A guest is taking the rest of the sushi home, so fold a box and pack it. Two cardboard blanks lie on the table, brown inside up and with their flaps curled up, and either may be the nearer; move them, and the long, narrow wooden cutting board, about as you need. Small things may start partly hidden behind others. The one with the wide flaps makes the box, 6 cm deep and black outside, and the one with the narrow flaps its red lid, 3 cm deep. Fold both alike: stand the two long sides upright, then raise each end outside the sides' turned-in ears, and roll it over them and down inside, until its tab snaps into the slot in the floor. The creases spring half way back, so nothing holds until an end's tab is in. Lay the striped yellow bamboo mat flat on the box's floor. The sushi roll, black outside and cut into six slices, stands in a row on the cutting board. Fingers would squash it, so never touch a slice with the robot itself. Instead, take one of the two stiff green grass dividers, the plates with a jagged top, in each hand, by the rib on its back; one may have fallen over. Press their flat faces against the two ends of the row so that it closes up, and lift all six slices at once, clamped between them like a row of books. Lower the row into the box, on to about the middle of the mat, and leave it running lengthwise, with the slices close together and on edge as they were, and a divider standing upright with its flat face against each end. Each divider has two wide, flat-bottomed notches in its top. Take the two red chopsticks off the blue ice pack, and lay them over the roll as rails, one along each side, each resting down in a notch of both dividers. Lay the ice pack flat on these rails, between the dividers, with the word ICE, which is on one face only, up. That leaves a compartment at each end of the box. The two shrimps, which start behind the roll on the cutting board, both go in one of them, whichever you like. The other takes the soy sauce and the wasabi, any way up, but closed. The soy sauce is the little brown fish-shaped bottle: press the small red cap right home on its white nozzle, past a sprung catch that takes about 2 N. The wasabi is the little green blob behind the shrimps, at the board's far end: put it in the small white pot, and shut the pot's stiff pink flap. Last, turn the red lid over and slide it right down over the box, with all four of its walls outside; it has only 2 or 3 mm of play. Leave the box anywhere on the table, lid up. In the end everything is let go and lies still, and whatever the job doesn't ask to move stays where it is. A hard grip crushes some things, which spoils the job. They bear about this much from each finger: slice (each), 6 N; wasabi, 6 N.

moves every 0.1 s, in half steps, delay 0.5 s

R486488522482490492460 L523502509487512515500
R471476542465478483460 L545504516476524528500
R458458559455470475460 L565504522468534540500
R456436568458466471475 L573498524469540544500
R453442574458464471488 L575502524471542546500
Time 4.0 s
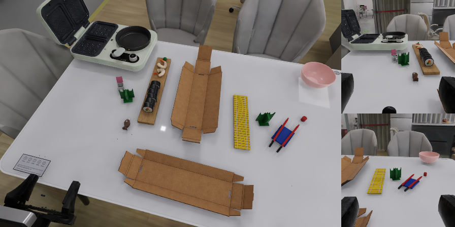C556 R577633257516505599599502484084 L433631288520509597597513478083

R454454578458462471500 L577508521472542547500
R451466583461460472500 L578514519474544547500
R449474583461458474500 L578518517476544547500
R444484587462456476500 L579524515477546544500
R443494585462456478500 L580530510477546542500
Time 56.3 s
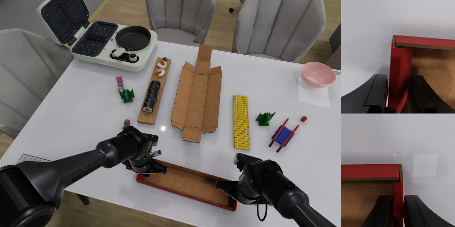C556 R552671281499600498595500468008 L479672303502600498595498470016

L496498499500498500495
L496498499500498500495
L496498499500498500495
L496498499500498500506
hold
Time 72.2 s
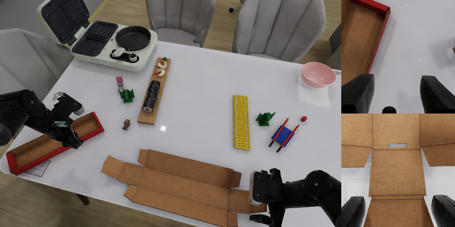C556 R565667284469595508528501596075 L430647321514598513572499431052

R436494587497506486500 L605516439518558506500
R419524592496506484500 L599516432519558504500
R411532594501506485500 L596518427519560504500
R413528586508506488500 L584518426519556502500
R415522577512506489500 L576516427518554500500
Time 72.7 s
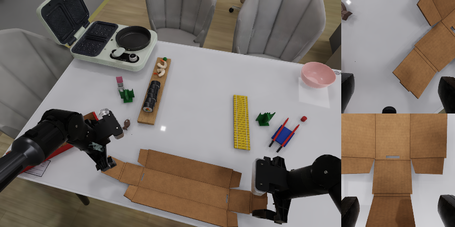C556 R562651288471595507526501597082 L455651311514598512541505409082

R430514561512506491500 L561512437518548498500
R440506553515506493500 L553510443516542496500
R460498542514506497500 L541508456514534497500
R475490536514504499500 L533506464514530497500
R489484531514504499500 L524504478512522497500
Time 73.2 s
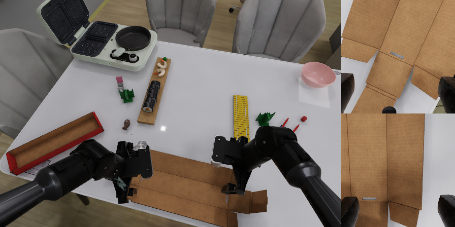C556 R544657303479598502526504596082 L474655296518597514502514401082

R498480527514504499500 L516502488510516498500
R501476524514502499500 L510500500510510498500
R503476522515502501500 L505500505507506496500
R503476522515502501500 L504500507507504496500
R503476522515502501500 L504498509507504496500
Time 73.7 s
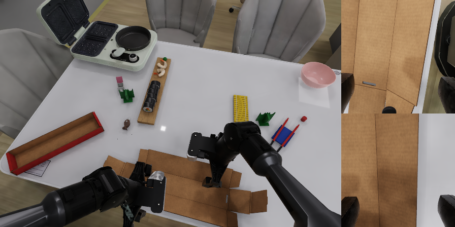C556 R533663308483599501528504596082 L483658284522597514478519404082

R502478518512502499500 L504498509505504497500
R501482512508502500500 L504498507505504497500
R502486508506502501500 L502498508506502499500
R499492504 L499500506
L499500504
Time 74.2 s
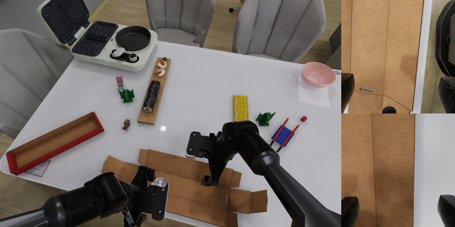C556 R533662310483599503528502596082 L484658282523596514474520406082

hold
hold
hold
R500516500492500502460
R500530500486498503460
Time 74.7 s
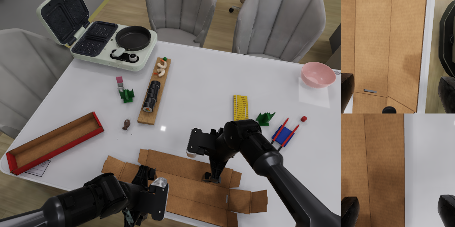C556 R533660312483598508529497596082 L485658283524596516472523407082

R500538500482498504460
R501538496481500504476
R503532493481500504489
R503520493486500503500
R500518492486498503500
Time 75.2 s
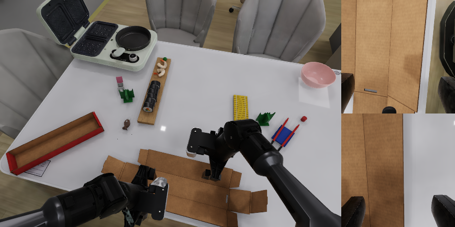C556 R533660312483598508529497596059 L485658283524596517473523406082

R500520492488498503500
R500522490486498503500
R501522487486500503500
R502516489488500503500
R502510489491500504500
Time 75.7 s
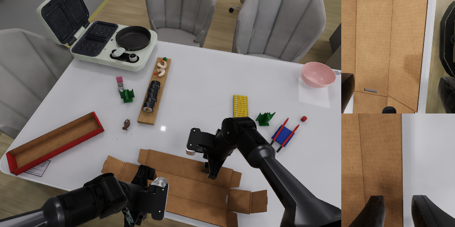C556 R533666313482598500529505596025 L485658283524596517473523406082

R502504489493500504500
R502502489493500504500
R502504489494500501500
R502504489494498501500
R502504491494498501500
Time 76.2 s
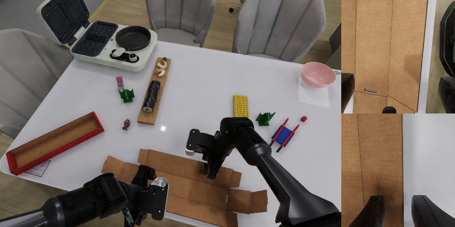C556 R533669313481598496529509595025 L485658283524596517473523406082

R502504491
R501504496
hold
R500502498500500500495
R500500498500500500495
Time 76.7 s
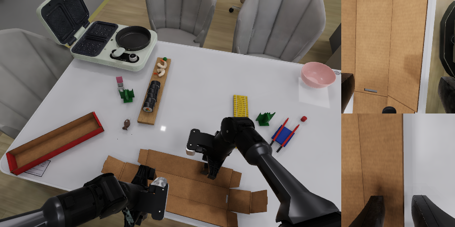C556 R533669312480598495528510595025 L485658283524596517473523406082

R500500500500500500493
R500500500500500500493
R500500500500500500493
R500500500500500500495
R499496496516500496481
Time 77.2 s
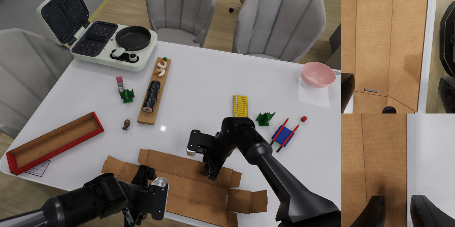C556 R533670312480598493528512595022 L485658283524596517473523406082

R498490492531500493481
R498492492542502488484
R499496496548500485486
R500504502534500488487
R502508508521500493487
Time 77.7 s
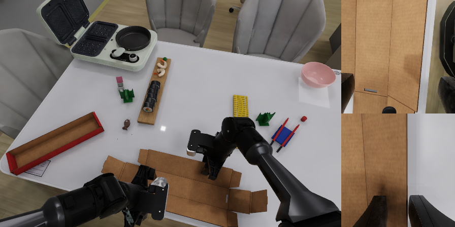C556 R533669311479598494528512595018 L485658283524596517473523406082

R503512512511498495490
R503514512507498496490
R503514512507500496490
R501514512507500496490
R503514512505500497490
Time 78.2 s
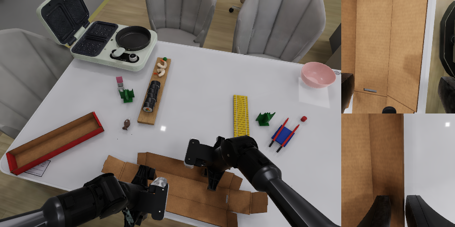C556 R532664308484598516529489595013 L485658283524596517473523406082

R503514512
R502514510
R502514510
R502514510
R502514510
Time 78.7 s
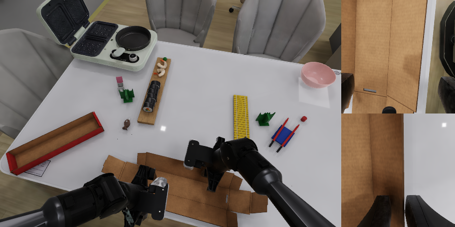C556 R532664308485597518529487595013 L485658283524596517473523406082

R502514510
R499510494500498498490 L500510500508500498500
R496506481 L502516498514500497500
R494502473498498498490 L500520498518500496500
R496504474 L500514502513500495500
R496506472494500499489 L503510503511500495500
R496506472492500500490 L503510503509500496500
R495506470491500498491 L504510501509500496500
R495506470491498498492 L502510502510500498500
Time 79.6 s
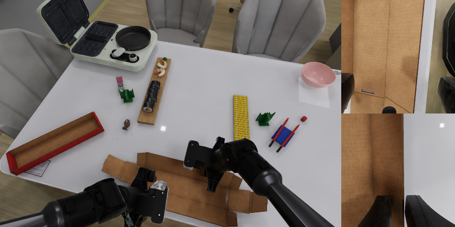C556 R532664308485597519528486595012 L485660283525595520473527408082

R495506468491498498493 L502510502510500498500
R497504468491498498494 L502510502510500498500
R496506474492500500495 L502510502508500498500
R500506482494500499500 L502506502
R500506490 L500504502
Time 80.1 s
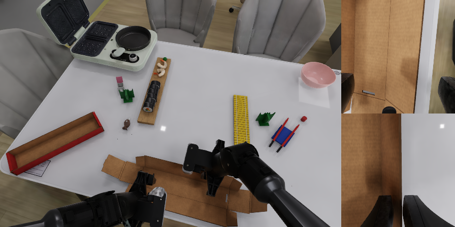C556 R531662305485597519528486595008 L484662283527592527474534410082

R500506492 L500504502
R501506494 L500506502
R501506494 L500504502
R501504494 L500504500
R501504494 L498506500
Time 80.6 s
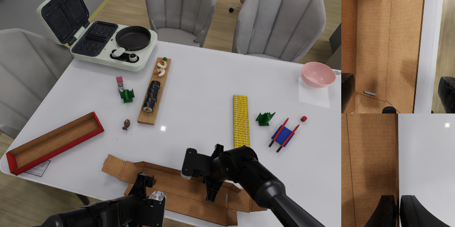C556 R530662301485597516528489595002 L485663283528590532475539412082

R501504494 L498504500
R501504496
R501504496
R503504495
R501504496
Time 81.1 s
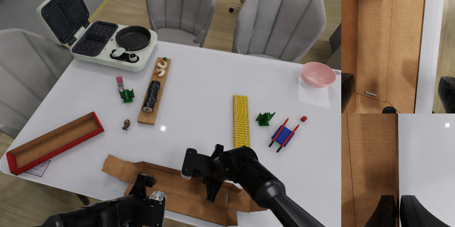C556 R530662301485597516528489595002 L485663283528590533475540412082

R501504496
R501504496
R501504496
R501502496
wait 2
L503506512502500500500
L505512521504500499500
L507516529505500497500
L506516536507500496500
L507502537
L507488539501500496500
L508474537497500495500
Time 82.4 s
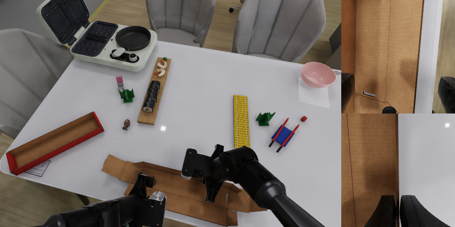C556 R530662301485597516528489595002 L485664284528590533474540412082

L515462538496502493500
L515460540494502491500
L517458545493502489500
L519466549493502487500
L520472553491502488500
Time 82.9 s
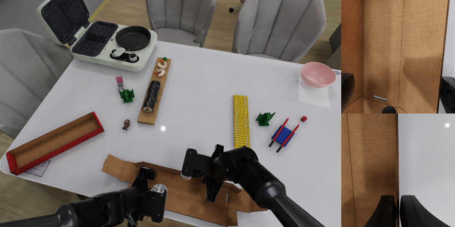C556 R530662301485597516528489595002 L485667290528590534473542413082

L521480555493502487500
L521482557493502487500
L516488542490500492500
L513492532487498495500
L510492524485496497500
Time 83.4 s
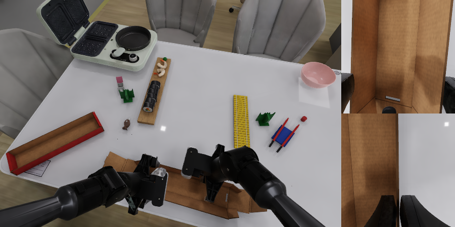C556 R530662301484597517530489595002 L487663296531591526471536411082

L508490519483496498500
L510490516481496498500
L510490516481496498500
L509490514481496498500
L509490512479496499500
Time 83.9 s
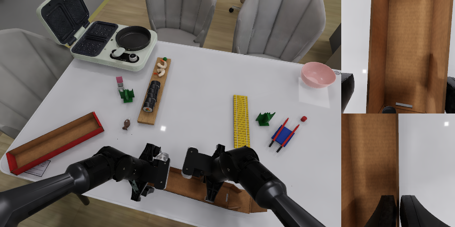C556 R531662301485597517530489595002 L489664301533593515470525408083

L509490510479496499500
L508492508477496499500
L504490499485496495500
L502488491492496494500
L503486487497496495500
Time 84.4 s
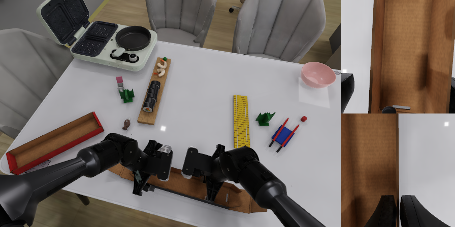C556 R531662301484597517530489595002 L489666302529596500469510405083

L500488484499496494500
L502486481501496494500
L503484479501498494500
L504482481500498492500
L507480484498498492500
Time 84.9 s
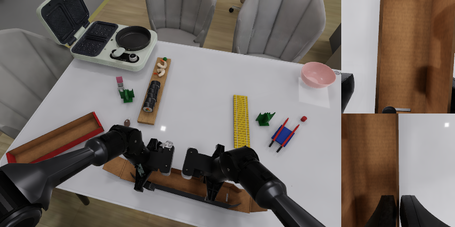C556 R530662301484597516529489595002 L489668302526596490470499405083

L507480486499498494500
L508480488499498494500
L509478488499498494500
L510478490499498494500
L508480490497498495500
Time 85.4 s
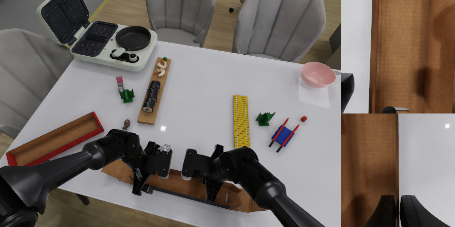C556 R530662301484597516527489596002 L487669300526596491471499404083

L508482490497498495500
L506486492
L505490495
L503496495
hold
hold
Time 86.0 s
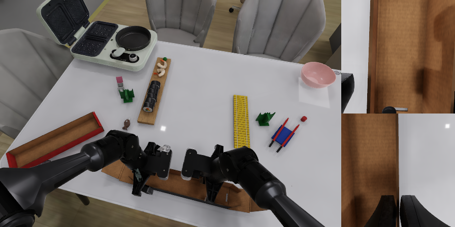C556 R530662301484597516527489596002 L488668300527596492471500404083

hold
hold
R500500502498504500530
R500500502498504500530
R500496508502504502521
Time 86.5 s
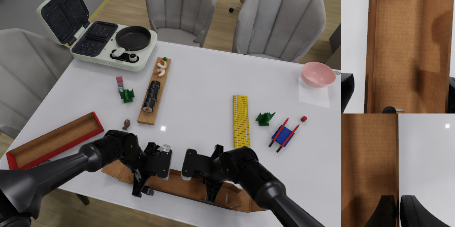C556 R530662301484597516527489596002 L488666299529595491471499404083

R496480526512506506500
R495478530514504507500
R496478528513504505500
R495480522511502504500
R511458512505502503500
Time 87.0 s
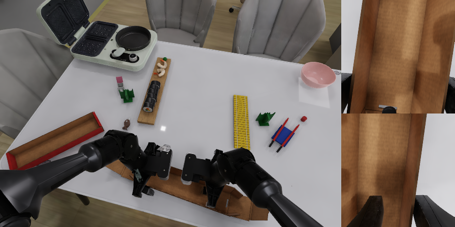C556 R531665297487599508525495597030 L488666299529595490472499404083

R530438504
R536438496498502498500
R550464478493500495500 L498508502501500504500
R561490461488500492500 L498516502502500508500
R575506452484500491500 L498522502503500512500
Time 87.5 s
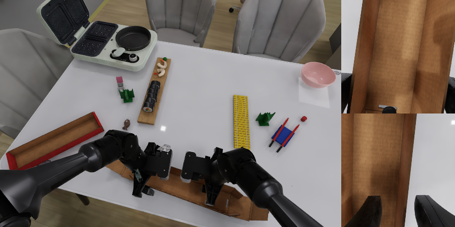C556 R530664299486598513527491596032 L488666299529595490472499404083

R576516446481500490500 L498528502504500518500
R568518449484498491500 L496532501503500522500
R557516454486498491500 L494534499503500524500
R546516461486496493500 L492532500503500522500
R539514464486496493500 L491526498502500518500
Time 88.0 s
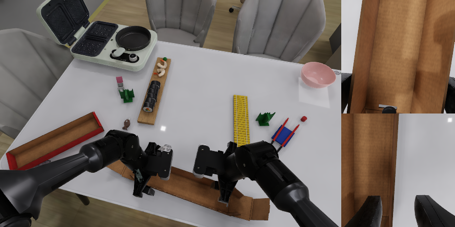C556 R539654298487598513529492595032 L489666299528596491472499404083

R534516468487496495500 L491524498500500516500
R524516472488498494500 L491522498499500513500
R515516478489498496500 L489524496500500516500
R510514479489498496500 L488526494501500520500
R508514482489498498500 L488530494501502524500
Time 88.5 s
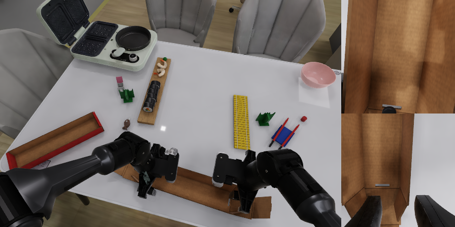C556 R550654292491599508530495595032 L489669300517598495472500404083

R508514482491498498500 L488532494502502526500
R508514482491498498500 L487532495502502526500
R505512485491498498500 L485526495501502520500
R504508491494498499500 L485518495499502515500
R503506495 L485512497498502511500
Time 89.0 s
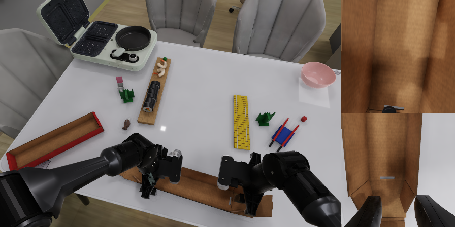C556 R553654290492599507530496595032 L490672300510599498473501404083

R502506498 L485510497498502509500
R500506498 L485510497498502509500
R498504498 L485510497498502509500
L485510497497502507500
L487508497
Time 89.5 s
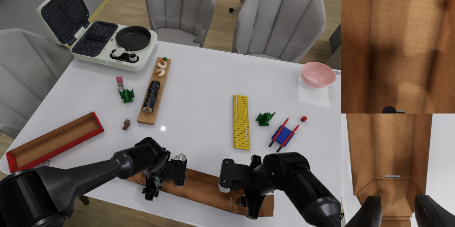C556 R554655288492600503529499596032 L490674300502600499473500404083

L491504498
L492502500
L494502499
L496502499
L496502499
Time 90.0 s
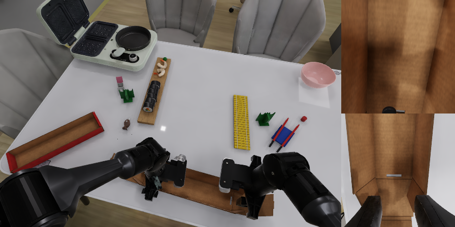C556 R554656288492600503528500596032 L489675300499600499472499404083

L496502499
L498502498
hold
R500500500500500500540 L498500500500500500495
R500500500500500500540 L500500500500500500495
R500500500500500500537 L500500500500500500493
R500500500500500500517 L500500502502498500493
R500500500500500500506 L500500502502498500493
L502500502502498500493
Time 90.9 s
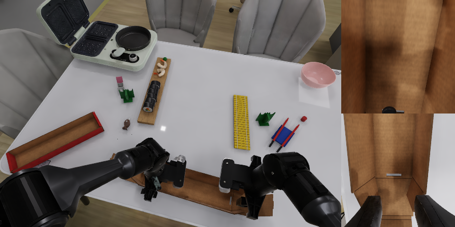C556 R554656288492600502528500596039 L488675299498600498472498404082

L502500502502498500493
L502498502502500500493
L502498502500500498493
L502500500500500498493
L504500501500500498493
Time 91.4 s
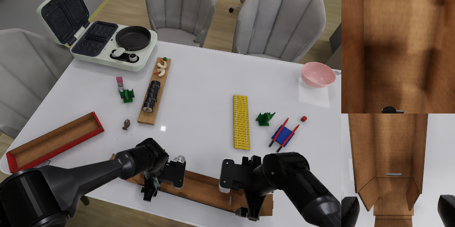C556 R554656288492600502528500596082 L488676299498600498472498404072

L502498502500500500495
L502498500500500500495
L502500500500500500506
hold
hold
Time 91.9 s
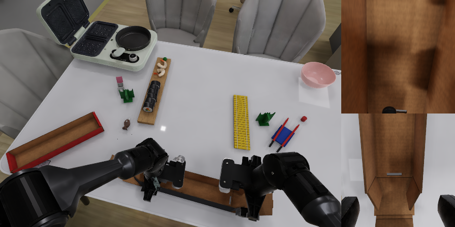C556 R554656288492600502528500596082 L488676299497600498472498404067

hold
R505514497499502494500
R511526493498502490500
R515534493497502488500
R516532496500500490500
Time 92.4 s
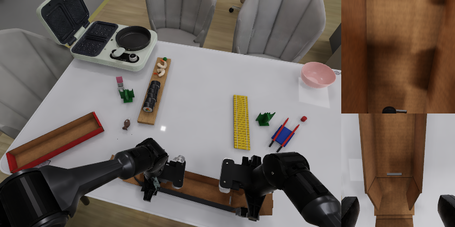C556 R554656288492600502528500596082 L488676299497600498472498404067

R515526501502500491500
R513522501502500491500
R511520502502500491500
R510518500502500491500
R511518502502500491500
R511516502503498493500
R509510502501498494500
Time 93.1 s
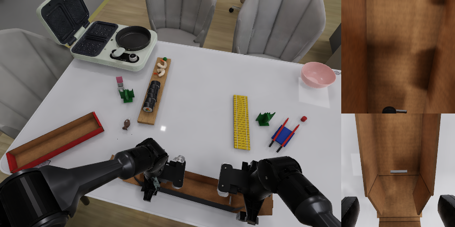C556 R556662286497600500530501595082 L488676299497600498472498404067

R507506503
R507502503
R505500505
R505500505
R505500505
